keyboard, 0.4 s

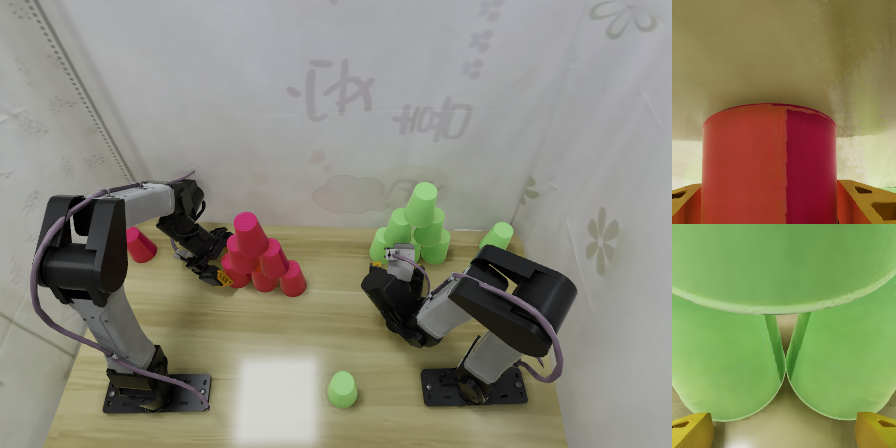R 132 843 420, 7 49 87, 100 -3 -6, 62. L -233 825 405, 57 79 -23, 37 0 93, 54. Camera 860, 0 84 54, 100 0 0

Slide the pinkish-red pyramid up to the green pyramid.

R> a34 r21 s48 k1 q2 l1 L> d2 f3 x2
